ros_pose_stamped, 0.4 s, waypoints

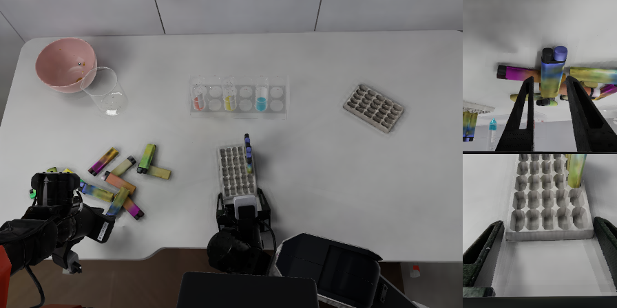R 277 10 14, 92 14 -36, 14 -99 -1, 77. L 225 294 39, 38 -20 -90, 45 89 0, 25. Camera 8 -15 868, 40 5 -92, 3 -100 -4
right_pose: {position: {x: 0.2769, y: 0.0096, z: 0.0145}, orientation: {x: -0.823, y: -0.055, z: -0.564, w: 0.046}}
right_gripper: {position: 0.0775}
left_pose: {position: {x: 0.2250, y: 0.2936, z: 0.0392}, orientation: {x: 0.227, y: 0.949, z: -0.053, w: 0.214}}
left_gripper: {position: 0.0255}

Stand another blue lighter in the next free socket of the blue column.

right_pose: {position: {x: 0.2762, y: 0.0086, z: 0.0126}, orientation: {x: -0.822, y: -0.056, z: -0.564, w: 0.044}}
right_gripper: {position: 0.0660}
left_pose: {position: {x: 0.2278, y: 0.2965, z: 0.0204}, orientation: {x: 0.230, y: 0.951, z: -0.047, w: 0.199}}
left_gripper: {position: 0.0252}
